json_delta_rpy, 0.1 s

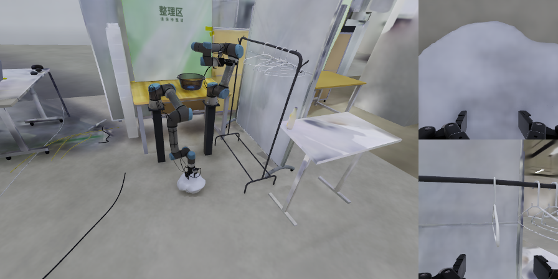R -280 -417 1223, -21 -98 1, -98 21 0, 87. L -516 42 130, 0 1 -100, -24 97 0, 69. Camera -1921 381 1577, 78 -28 -55, -30 -95 6

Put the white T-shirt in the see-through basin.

{"left": {"position": {"x": 0.0, "y": 0.0, "z": -0.5}}}
